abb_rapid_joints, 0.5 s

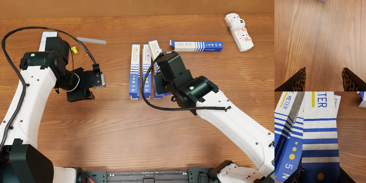R joints 32 88 63 -31 11 16, 351 -69 157, 58 14 -81, 21 -98 -1, 32. L joints 0 95 78 -71 19 80, 302 195 155, 3 -33 -94, -99 -17 2, 42. Camera 68 26 801, 34 0 -94, -3 -100 -1
T_ROB_R: MoveAbsJ [32.4,87.6,63.1,-30.7,11.1,16.1], vmax, fine, tool0;
T_ROB_R: g_MoveTo 31.9;
T_ROB_L: MoveAbsJ [0.1,94.8,78.0,-71.3,19.5,80.1], vmax, fine, tool0;
T_ROB_L: g_MoveTo 41.8;

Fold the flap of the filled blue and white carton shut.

T_ROB_R: MoveAbsJ [35.9,99.3,60.5,-18.0,23.7,31.9], vmax, fine, tool0;
T_ROB_R: g_MoveTo 30.2;
T_ROB_L: MoveAbsJ [5.9,88.6,71.5,-72.2,5.5,75.3], vmax, fine, tool0;
T_ROB_L: g_MoveTo 42.0;
